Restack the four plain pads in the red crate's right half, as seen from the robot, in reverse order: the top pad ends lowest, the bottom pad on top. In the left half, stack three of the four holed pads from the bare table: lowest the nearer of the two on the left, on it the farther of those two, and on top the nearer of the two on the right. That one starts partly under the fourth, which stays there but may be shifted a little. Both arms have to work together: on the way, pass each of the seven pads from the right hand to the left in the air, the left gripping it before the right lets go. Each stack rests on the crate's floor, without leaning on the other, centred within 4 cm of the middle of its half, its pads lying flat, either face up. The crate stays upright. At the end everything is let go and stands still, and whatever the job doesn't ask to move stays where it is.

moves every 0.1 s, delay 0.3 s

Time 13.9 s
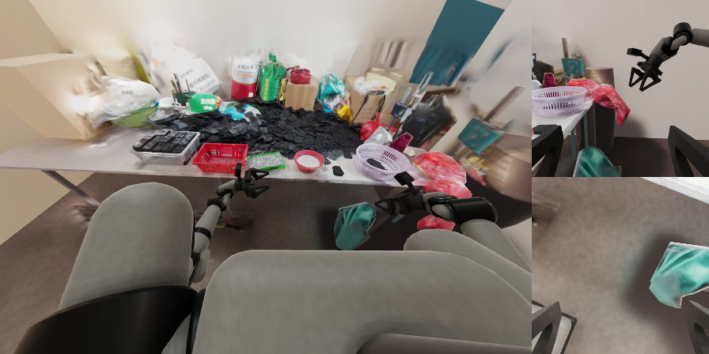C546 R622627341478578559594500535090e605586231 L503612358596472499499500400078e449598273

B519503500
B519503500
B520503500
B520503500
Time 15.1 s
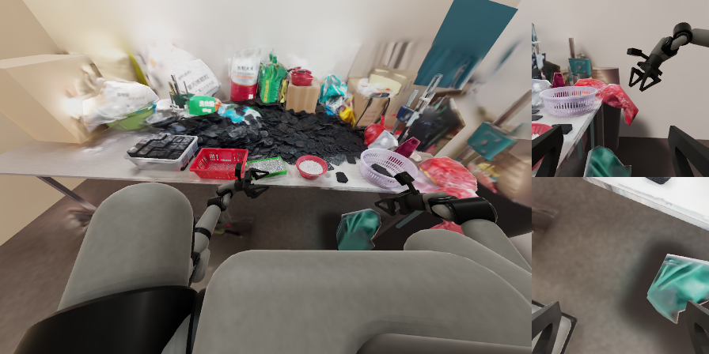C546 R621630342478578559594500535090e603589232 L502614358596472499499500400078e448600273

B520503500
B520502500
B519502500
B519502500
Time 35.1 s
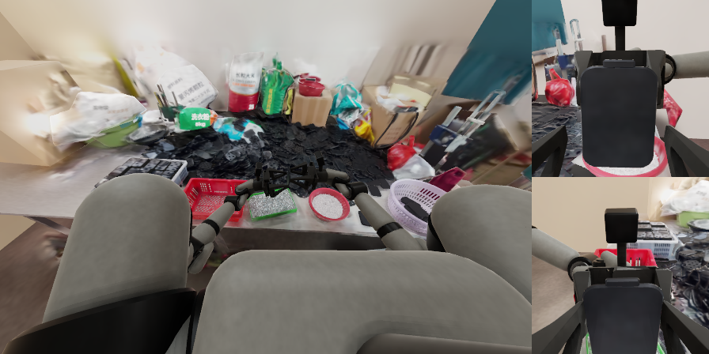C546 R520607354400500502502501600054e589595264 L521614354596473500500500400072e448595275

L504500498500501500486
L504500499500500500492
L504500499500500500492
L503500499500500500492
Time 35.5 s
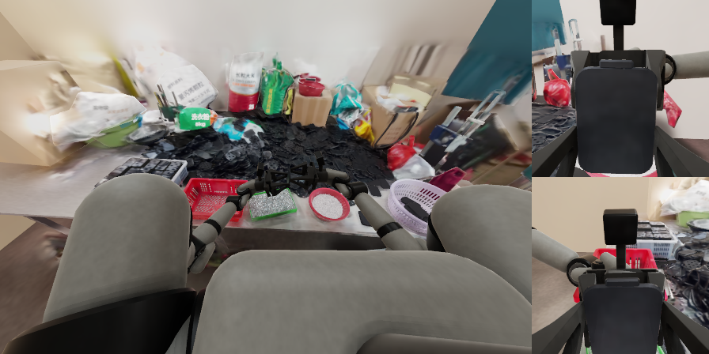C546 R521607354400500502502501600054e589595264 L522614354596473499499500400054e449595275

L503499499
L503499499
L503499500
L502499500
L502499499
L502499499
hold
R500499500500500500514
R500500500500500500510
R500499500500500500507
hold
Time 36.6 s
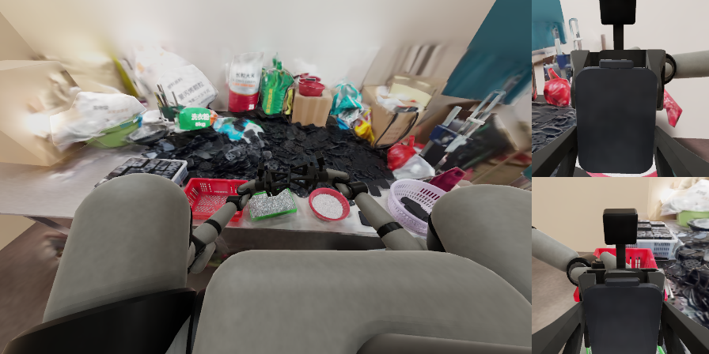C546 R521607354400500502502501600055e589595264 L522614354597474500500500400054e449595275

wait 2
R507499501 L495500500
R514499501 L491500500
R529503499497503497509 L483501500500500501490
R544505499494507495509 L475501500500500503490
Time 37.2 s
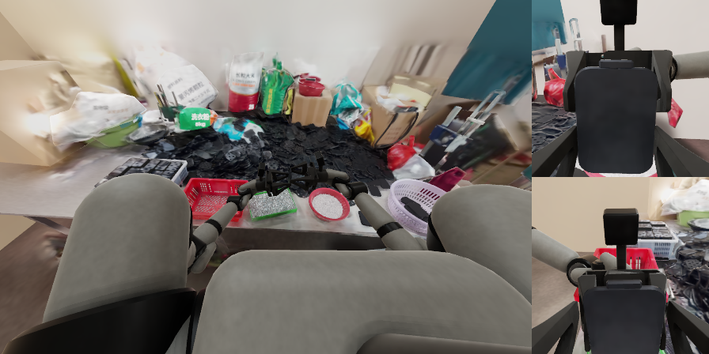C546 R521608354400500501501501600064e590594264 L523614354596474500500500400054e449595275

R553515497487512488506 L464504501500500510490
R551522495482516484500 L457506503500500515490
R552523494481518481500 L456507504501500520490
R553523493481519481500 L457507505501500523490
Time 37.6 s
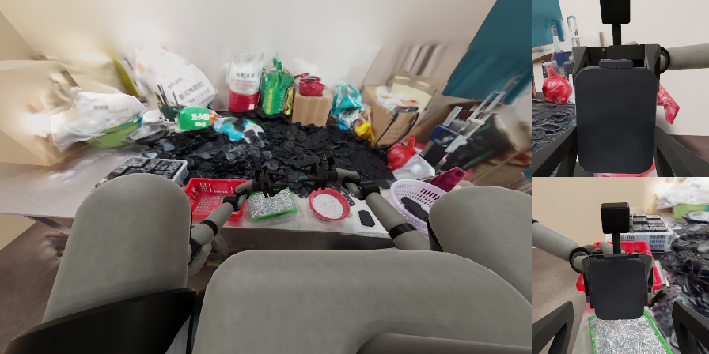C546 R535609353401508509510508599072e596590259 L516616352598479498498499400054e443593274

R552523492481518481500 L459508504502501525490
R551524492480518482500 L458509504502501525490
R551523493481518482500 L460510502501501525490
R551521493482518481500 L460510502500500525490
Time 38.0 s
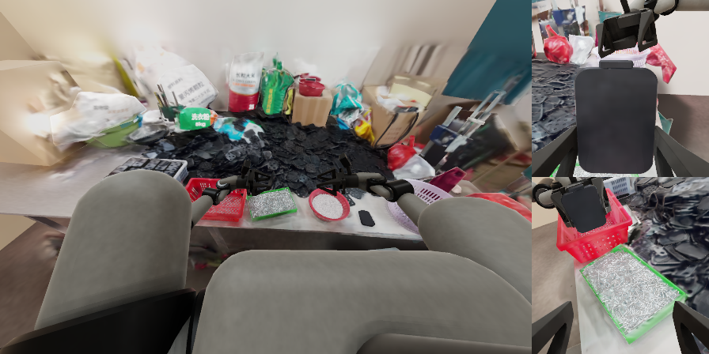C546 R556618352412537528539527588072e608581251 L499619354600508498498500400054e431584273

R551520493481518481500 L459508503501500525490
R551519494481518482500 L459508503501501524490
R551519495482519482500 L460508503501501524490
R552517497483519481500 L460508503501501524490
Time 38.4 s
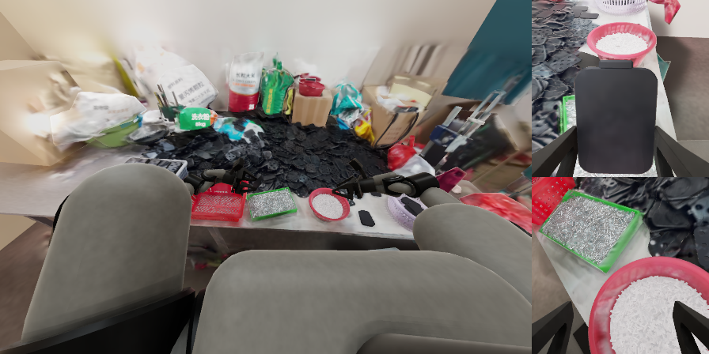C546 R576628349434567534568535565072e613574249 L484624355591541498497500400054e422572273

R549521496483518482500 L460507503502501524490
R549522499483518482500 L459507504502500524490
R546525500483518482500 L463506504501500522490
R543525502484518482500 L466505503501500521490
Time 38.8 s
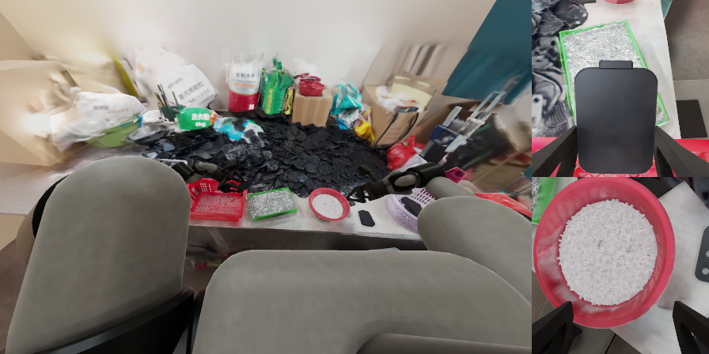C546 R597637345463589525589527536072e613570255 L468629355572569497495500400054e417562273

R534524503487515485500 L473503503501501517490
R527523503489513488500 L477502503501501513490e498494499
R516515503493509492500 L484500502501500509490
R509508503495505494500e489492521 L490500500500500505490
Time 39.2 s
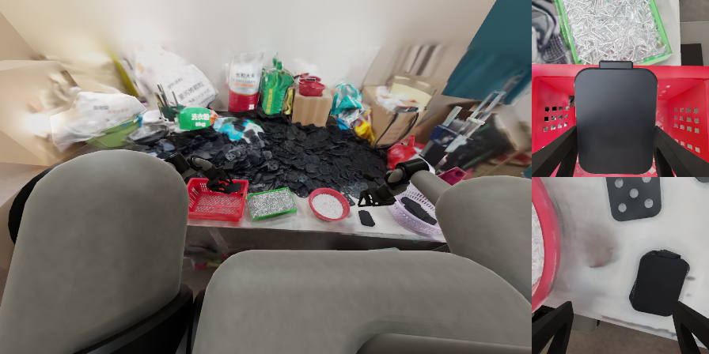C546 R616649343491599508599509507072e608571267 L455633356550587497495500400054e415556274

R503502503498502497500e496491512 L494499500
R502498504 L497499500
R502496504 L498499500
L497499500
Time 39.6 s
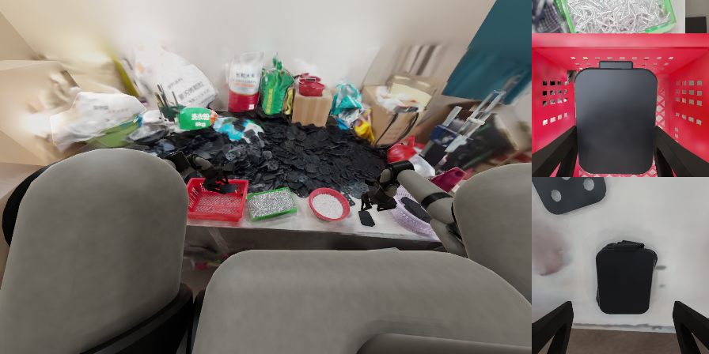C546 R621655342500600498600500498072e603572275 L452633356543590498494500400054e415555274

L498498500
L498498500
L497499500
hold
hold
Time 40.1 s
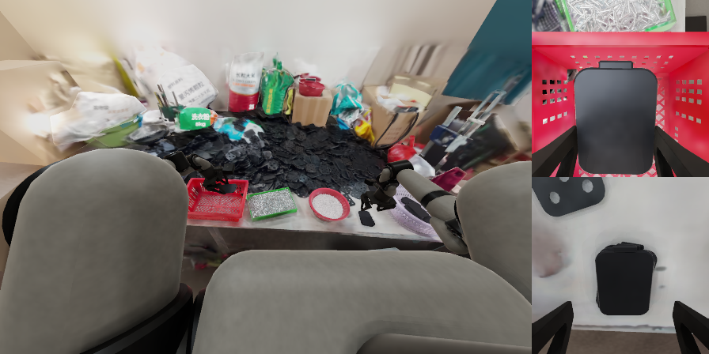C546 R621655342500600499600500498072e602571276 L451633356542591498494500400054e415555274

hold
R500501500 L498506500500500503490
R500503500 L497512499500500504490
R500509500 L497526499501500507490
R500515500 L494539498501501510490
R500520500e491498511 L499555494499501508490
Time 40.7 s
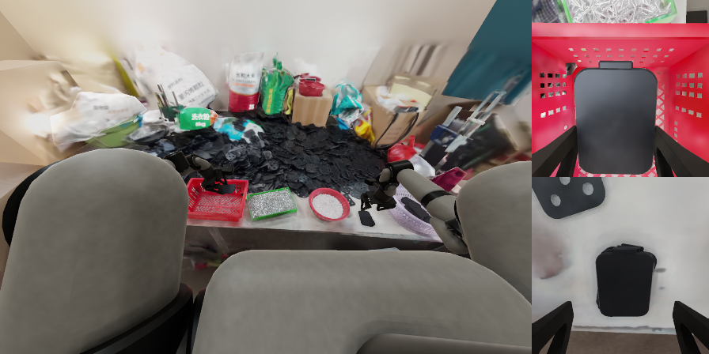C546 R621655343500600500600500498072e602571277 L449634356538592498494500400054e415556274

R498522501e489498513 L502560494499500505490
R497517502 L505549496
R496513503 L509536498
R496508502 L508522500
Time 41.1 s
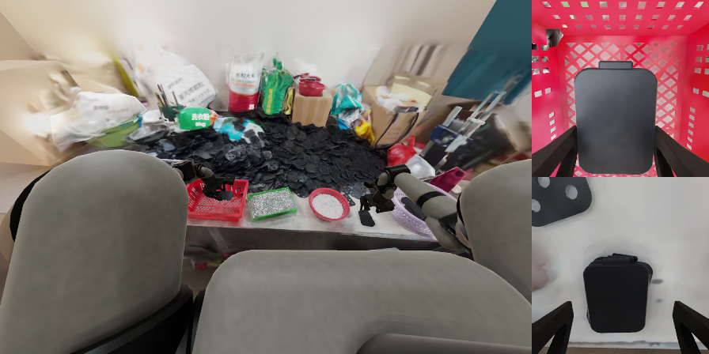C546 R622663343501600500600499497072e600571279 L444653356525597499495500400054e419562276

R497507500 L506512503
R498505500 L505505504
R498504499 L504504503
R497501500 L504502502
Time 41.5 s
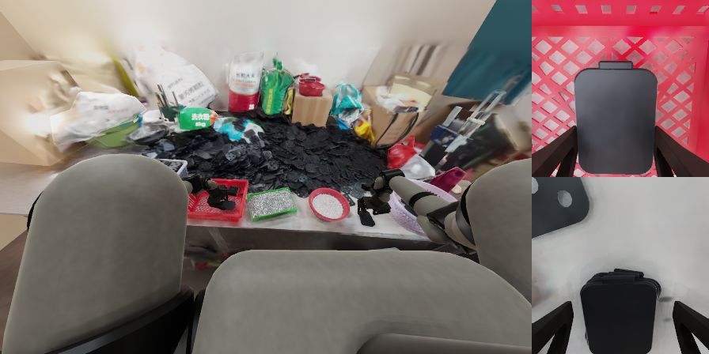C546 R622666344501600500600499497072e597571282 L445664354525597497494499400054e424569278

L504501501
L504500501
L504500501
L503500501
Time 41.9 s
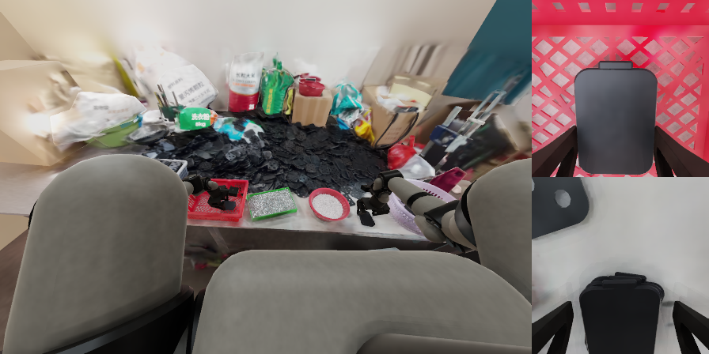C546 R622667343501600500600499497072e596572282 L445665355525597497494499400054e424570278

L504500501
L504499501
L503499501
hold
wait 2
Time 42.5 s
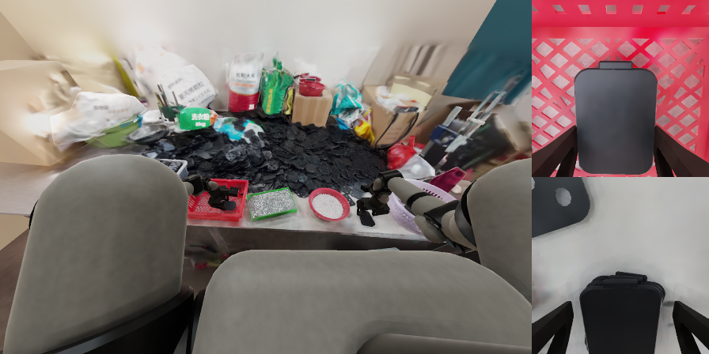C546 R622667343500600500600500497072e596572282 L446665355526597498494499400054e425570278

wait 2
L500501500
L500502500
L500503500
L498504499
L498504500
L499503500
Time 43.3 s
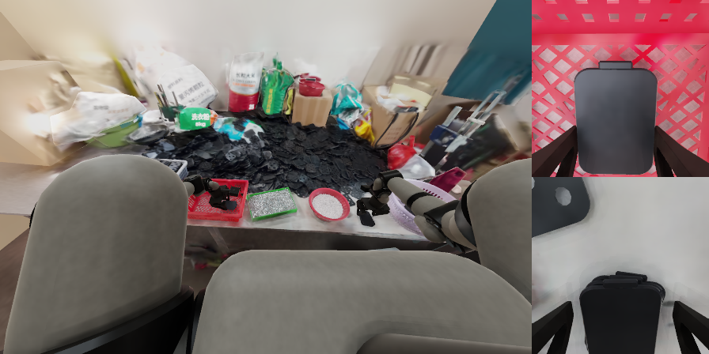C546 R622668343500600500600500497072e596572282 L447666355527596498494500400054e425571278

L499503500
L499503499
L498504499
L499504499
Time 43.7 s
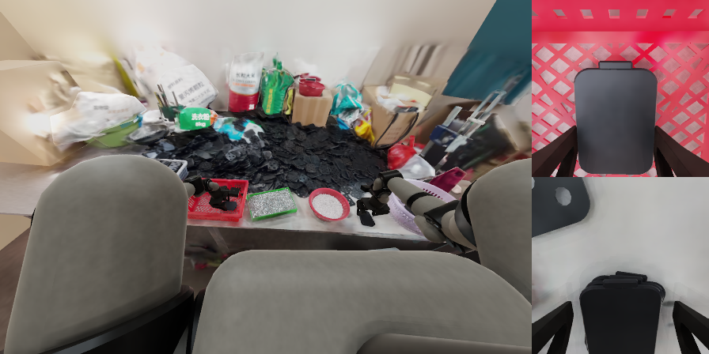C546 R622668343500600500600500497072e596572282 L447667355527596498494500400054e426572279

L499504500
L499504500
L499504499
L500500500
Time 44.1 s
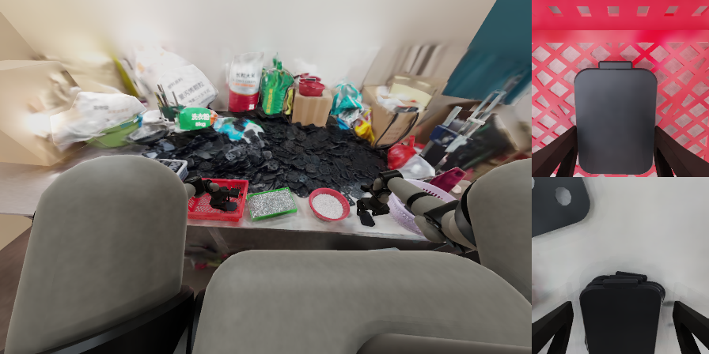C546 R622668343500600500600500497072e596572282 L447668355527596498494500400054e426572279

L500500500500500500490
hold
hold
hold
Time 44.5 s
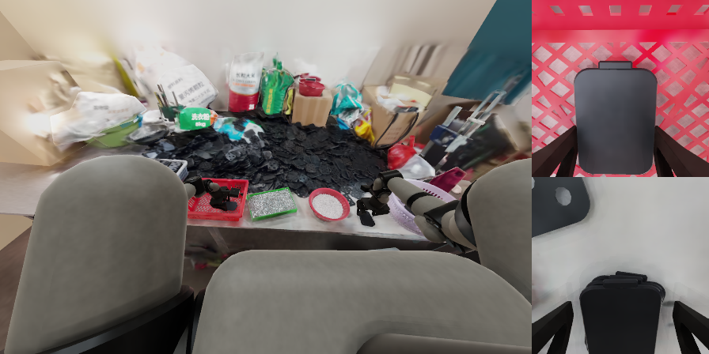C546 R622668343500600500600500497072e596572282 L447668356527596499494500400054e427573279

R500499501
R500498501
R499498501
R500498501
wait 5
R501499500
R500498500
R500498500
hold
hold
hold
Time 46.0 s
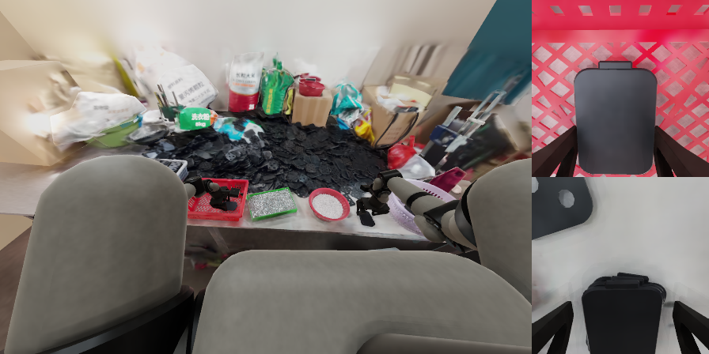C546 R621667344500600500600500498072e596572283 L447668356527596499494500400054e427573279

hold
L500498500
L500496499
R500499500500499500473 L499497499500500500514
R500499501500499500473 L499497500500500500510
R502499500500500500485 L499498500500500500508
R501499500500500500492
